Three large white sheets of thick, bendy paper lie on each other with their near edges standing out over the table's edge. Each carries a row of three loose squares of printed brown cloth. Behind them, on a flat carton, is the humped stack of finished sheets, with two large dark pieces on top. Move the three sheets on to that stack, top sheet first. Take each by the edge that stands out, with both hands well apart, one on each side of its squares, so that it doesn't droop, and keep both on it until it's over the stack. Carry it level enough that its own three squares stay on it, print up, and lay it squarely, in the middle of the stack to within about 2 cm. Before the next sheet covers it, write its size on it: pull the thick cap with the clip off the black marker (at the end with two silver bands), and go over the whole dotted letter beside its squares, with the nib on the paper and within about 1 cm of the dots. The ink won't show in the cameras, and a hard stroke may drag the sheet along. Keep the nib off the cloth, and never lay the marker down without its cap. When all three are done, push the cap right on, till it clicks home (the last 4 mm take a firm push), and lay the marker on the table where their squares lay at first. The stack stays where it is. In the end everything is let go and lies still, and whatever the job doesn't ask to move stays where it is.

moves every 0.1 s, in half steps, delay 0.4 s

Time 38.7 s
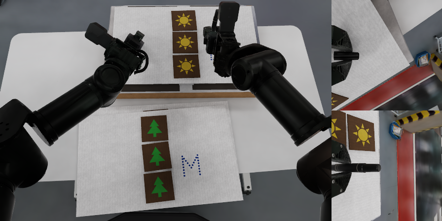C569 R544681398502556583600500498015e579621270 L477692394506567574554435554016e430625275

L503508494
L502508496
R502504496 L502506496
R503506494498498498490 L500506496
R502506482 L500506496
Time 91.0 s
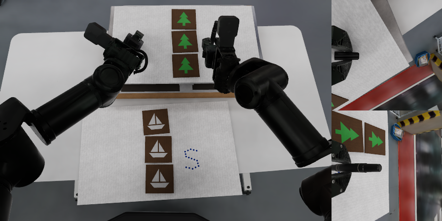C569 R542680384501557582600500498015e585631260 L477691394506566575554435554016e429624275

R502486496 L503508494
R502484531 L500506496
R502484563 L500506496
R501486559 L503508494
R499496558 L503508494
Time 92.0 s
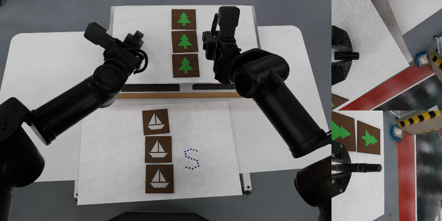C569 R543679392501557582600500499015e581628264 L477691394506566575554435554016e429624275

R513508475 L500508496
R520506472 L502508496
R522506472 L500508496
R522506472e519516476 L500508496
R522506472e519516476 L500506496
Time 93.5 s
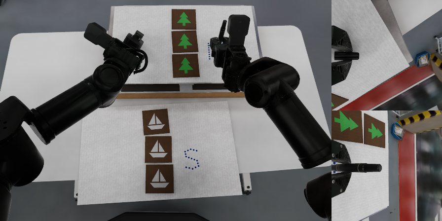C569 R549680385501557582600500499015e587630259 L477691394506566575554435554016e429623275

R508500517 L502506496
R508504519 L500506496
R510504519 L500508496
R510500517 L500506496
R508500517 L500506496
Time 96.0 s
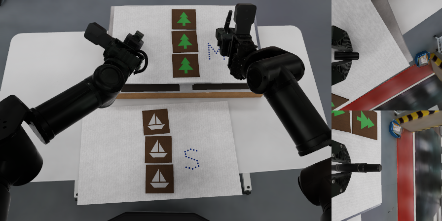C569 R554680395501556583600500498015e584627264 L477691394506566575554435553016e429623276

R486506470 L500508496
R489506478 L500508496
R494506485 L500506496
R499496490 L500506496
R501486494 L500508496
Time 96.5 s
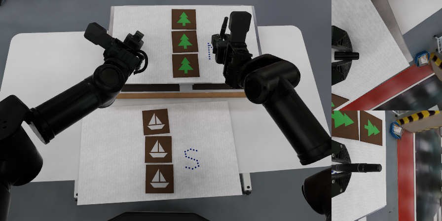C569 R550680388501556583600500498015e586630260 L477691394506566575554435553016e429623276

R515484522 L500508496
R530486550 L500506496
R539496561 L500506496
R535506561 L500508496
R520512531 L500508496
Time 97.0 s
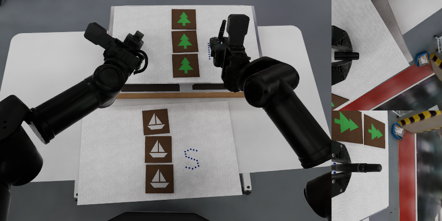C569 R549679386501557582600501499015e587630259 L477691394506566575554435553016e429623276

R508514501 L500506496
R498512480 L500506496
R502508470 L500508496
R502506466 L500508496
R504506464 L500506496
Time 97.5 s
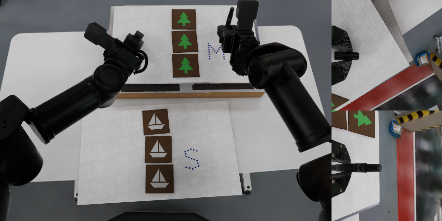C569 R555680397501557582600500498015e583626265 L477691394506566575554435553016e429623276

R502508464 L500506496
R504508464e515518474 L500508496
R502506464e513518473 L500508496
R502508464 L500506496
R502508464 L500506496
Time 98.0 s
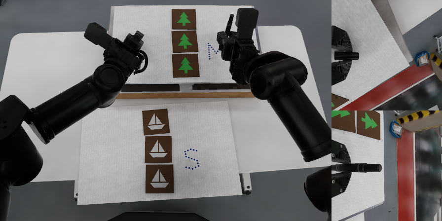C569 R555680391501556583600500498015e587628260 L477691394506566575554435553016e429623276

R504506464 L500508496
R503506472 L500508496
R502506480 L500506496
R503480490 L500490496
R503456494500500502490 L500472496
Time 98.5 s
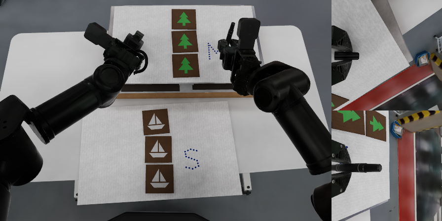C569 R555680383501556583600501498015e591632255 L477691394506566575554435553016e429623276

R499430492512500514490 L511446489489496489490
R496424483521500525490 L522422485483492478490
R493458457519500525490 L537432474485494474490
R489482442516500520490 L547462461487494476490
R485498440512498518490e517528430 L546486455486494482490
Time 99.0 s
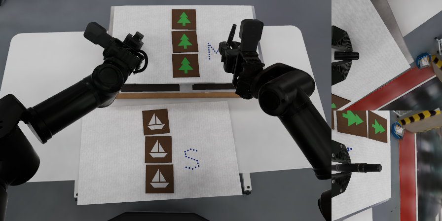C569 R555675380500556583600503499015e595632251 L477690391506570572554437556016e427622276

R485496442512498516490e512526431 L546490455488496482490
R487492440514500518490 L548488451486496480490
R485492442514500518490 L546492451486494482490
R485494442512500518490 L548488453488494482490
R483492440514500518490 L553490448486494480490
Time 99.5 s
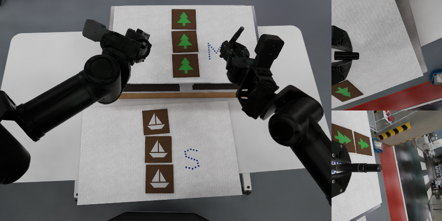C569 R551664370490540591598522501015e601636237 L486681381515578561538439569016e423620276

R485492442512500518490 L550490450486496480490
R483498440512498518490 L550490452486496480490
R483490442514498518490 L550490450484494480490
R485496442512500518490 L550490452486494482490e518528486
R483492443514500518490 L550490452486494480490e518530484
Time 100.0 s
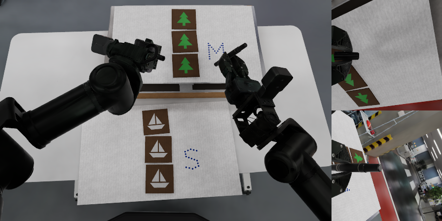C569 R547660356485524596592538505015e604640221 L497681368525583551525444579016e423624273

R481494445512500520490 L550492450486494480490
R482498449510500517490 L544490455486494482490
R488500466507500511490 L529490473491496489490
R486512484 L523490481495498491490
R485512494501500504490 L523492479495498489490
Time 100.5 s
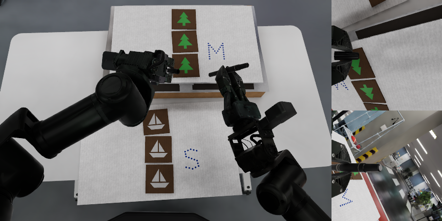C569 R543656343481508598585551512015e602642208 L509681354536584540512453587016e426630270

R484514496e477516489 L525492479493498489490
R490510497502500502490 L520492484495496491490
R494510497 L515490490497496494490
R496508498 L513492492
R492506497 L513492494499498496490
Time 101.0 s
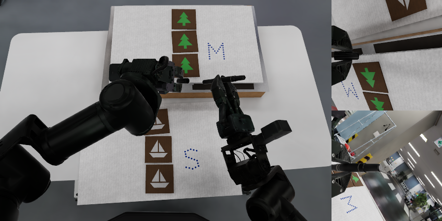C569 R540657337481502598581556515015e598645202 L516681346543583534506460591016e428634268

R492506497502500502490 L513492494497498494490
R494508499 L511492493497498494490
R494508499 L508492497
R498504500 L506492499
L504492502
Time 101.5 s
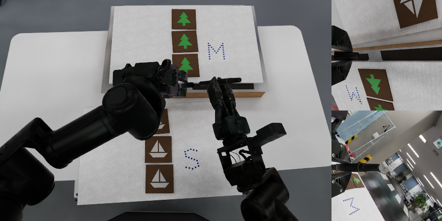C569 R538658337481500598581557516015e595647201 L520681342546583532503463593016e430635267

L501492504
L501494506
L501494506
L501494504
L500496504
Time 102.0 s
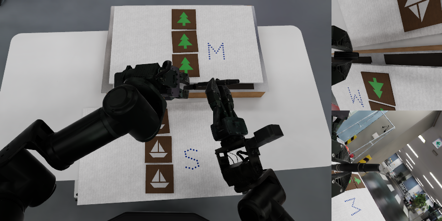C569 R537659336481500598580558516015e594648201 L521680340548582531501464593016e430636266

L500496504
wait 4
R496506500
R492512499
R488516501
R485514504
R487514504
R487514504
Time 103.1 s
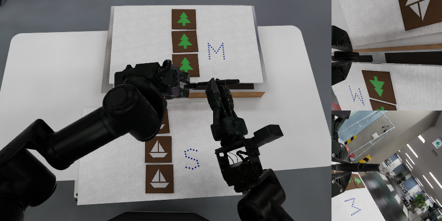C569 R537660337481500598580557516015e594648201 L521680341548582531501464593016e430636267

R487514504
R487518506
R489518507
R489518505
R489516505
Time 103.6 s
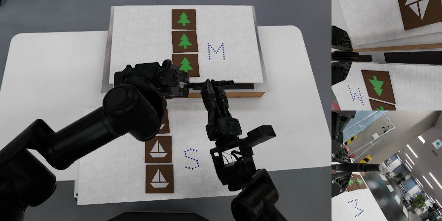C569 R534663337481499598580558516015e590651202 L521680341548582531501464593016e430636267

R489518507
R489518507
R489518505
R489518505
R487518504
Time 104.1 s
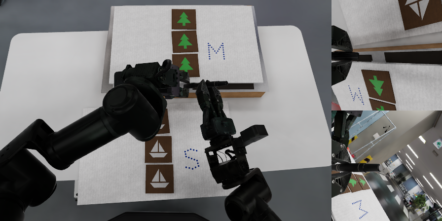C569 R531667339481499598580558516015e587653203 L521680341548582531501464593016e430636267

R489518505
R491516505
R492514503
R492516503 L504500497
R492518503 L504500497
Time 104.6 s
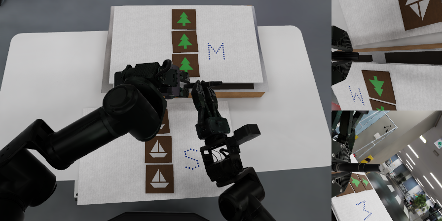C569 R528670340481499598580558516015e583655205 L521680341548582531501464593016e430636267

R490520503 L504500497
R492518501 L507498495
R496516500 L509496493
R496516498 L511496491
R496516498 L511496491
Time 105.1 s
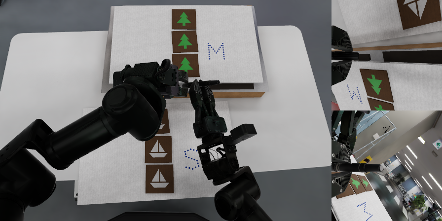C569 R527671342481498598580558517015e581656206 L520680342547582532500464593016e430636267

R496516498 L511496491
R496516498 L511496491
R496516498 L511496491
R496516498 L511496491
R507506493496498500518 L511496491
R516494488496498500518 L511496491
R516496466498500500516 L509498495
R514496447500500500507 L496504503
R512510431 L494504503
R513510425 L496502503
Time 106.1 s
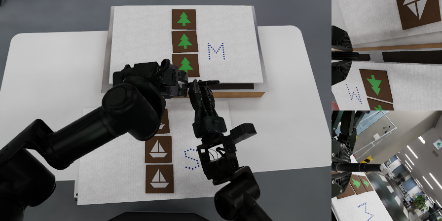C569 R527671341481499598580558516021e581655205 L521679341548582531501464593016e430636267

R513512423 L496502501
R508510451
R506516452495498509500 L482504498499504506490
R510516439496498520500 L467508492501508510490
R510528431493498521500e501480444 L460504495503508510490
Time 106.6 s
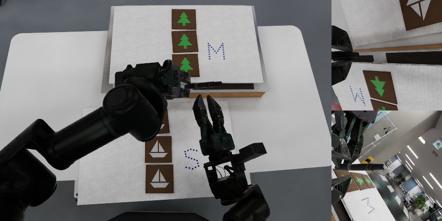C569 R531670327481499598580558516032e587651195 L522679341548582531501464593016e430636267

R508532433491498521500e499480445 L449508488502512514490
R514530435491500523500 L437510486502516518490
R512532433491498525500 L431512486504516521490
R510534433491498523500 L431510486504516521490
R510534431491498523500 L430512483501518522490
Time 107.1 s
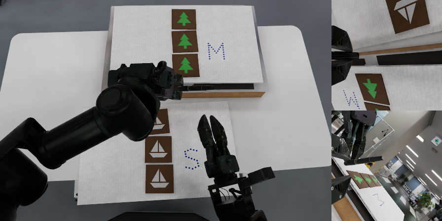C569 R533674313479499598571568516032e590647185 L515681339544585529508465593016e425634267

R510532433493498523500 L429510485503516523490
R510534433493496523500 L431510486504516521490
R508536431491496523500 L431512484502516520490
R510536431491498523500 L429512485502516520490
R510536433491498523500 L431512484502518520490
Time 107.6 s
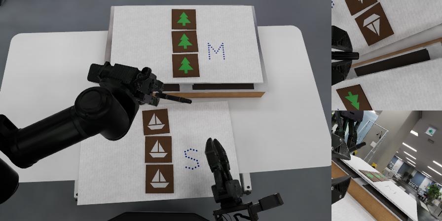C569 R536681297478499598554583513032e591641175 L497685335531592524528467590016e413629266

R510538433491498523500 L430512483504516521490
R508536434491496523500 L429512485504516521490
R510538435491496523500 L431512484502516520490
R512538437491496521500e499480478 L430512483501516522490
R512540437491498521500e497482477 L430512483501516522490e465466490
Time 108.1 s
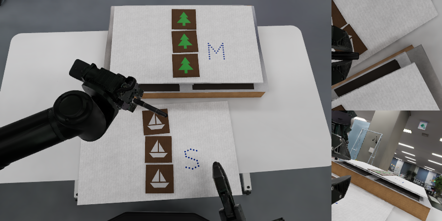C569 R539688281476499597534594509032e592635168 L479688331517596522547472584016e402623264

R513540439491500523500 L430512483502516520490e465464490
R511542439491498523500 L430510483502516520490
R511542441491496523500 L431512484502516520490
R506528465495498511500 L431514484502516520490
R501512488 L430514483501516522490
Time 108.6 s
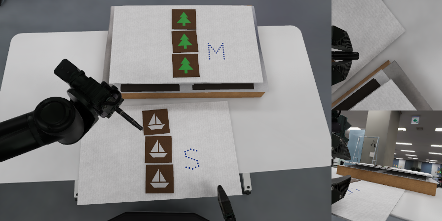C569 R542697266474499596513599504032e593631164 L461692326502597522563482576016e393617260

L430512481501516522490
L432512482502518520490
L430512481500516520490
L430512483500516520490
L431514484502516520490
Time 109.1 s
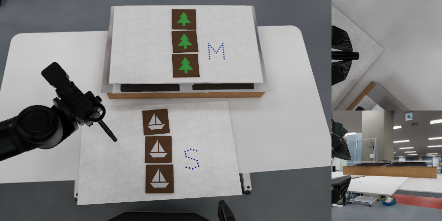C569 R544703257473500596501600500032e593630163 L442695323487596525576494565016e385612255

L432518482502516520490
L434520480502516520490
L436524482501508512490
L436528480
L440526483
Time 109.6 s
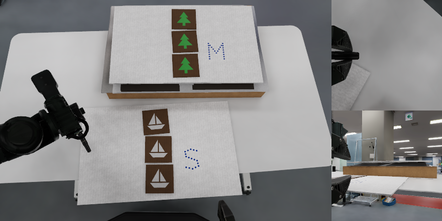C569 R544703257473500596501600500032e593630163 L424699319473592529584508553016e379608249

L446528483
L455528486
L459526487
L467520490
L475516493
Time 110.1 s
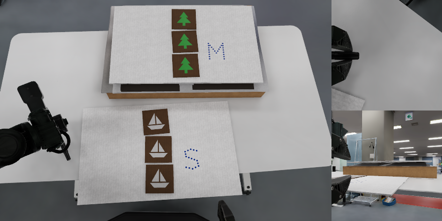C569 R544703257473500596500600500032e593630163 L409705315468590531586513549016e375606242

L485518494
L492518497
L494518497
L498516500
L498516498
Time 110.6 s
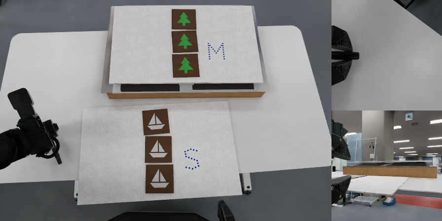C569 R544703257473500596500600500032e593630163 L401710313468590531586514549016e373605239

L498516498
L498512498
L500506498
hold
hold
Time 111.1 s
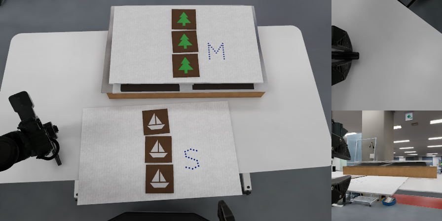C569 R544703257473500596500600500032e593630163 L400714312468590531586514549016e373606239

hold
L502502500500502500514
L502502500500502500514
L500500500500500500512
L500500500500500500506
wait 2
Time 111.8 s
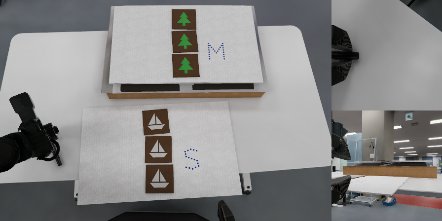C569 R544703257473500596500600500032e593630163 L399715312468590531586514548020e374607239

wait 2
L507476493
L516454484
L526434483508500485500
L530428482516500472500
L523428477518500468500
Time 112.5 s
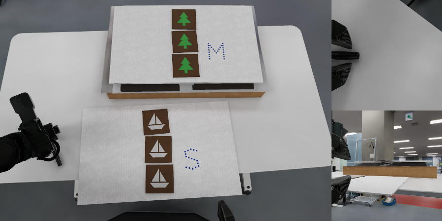C569 R544703257473500596500600500032e593630163 L400714312468590531586514548029e373606238

L527436475518502466500
L530450467518500466500
L533464460516498466500
L541486445514500465500
L544498439516500468500
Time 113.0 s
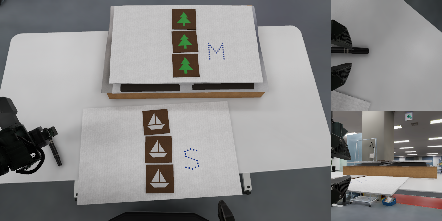C569 R544703257473500596500600500032e593630163 L406701307483591538588496548029e368598226

L526504455508500483500
L526508453506500481500
L540502453514500471500
L524510453506500481500
L528508455506500481500
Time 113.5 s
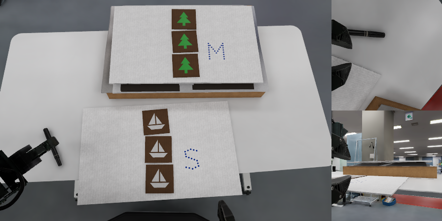C569 R544703257473500596500600500032e593630163 L416693297512583554581460544029e365587207

L540502453516500472500
L526510455506500481500
L524514451504500480500
L538502452514500471500
L526512455504500482500
